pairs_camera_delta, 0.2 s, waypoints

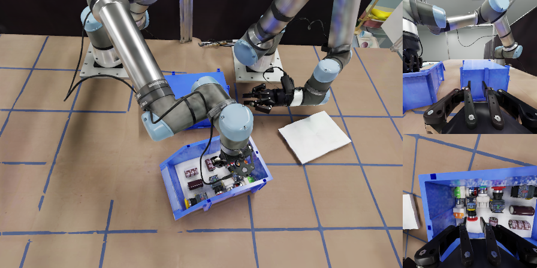R 103 102 767, 9 44 89, -94 34 -8, 37. L 179 -140 887, -100 5 -2, -5 -87 48, 32. Camera 807, 6 -49 -87

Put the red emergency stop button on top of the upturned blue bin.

R: position x=+5 y=+16 z=+18 rotation rx=-0.1 ry=-0.2 rz=-0.7 grip=-1 | L: position x=+0 y=+0 z=+0 grip=-1
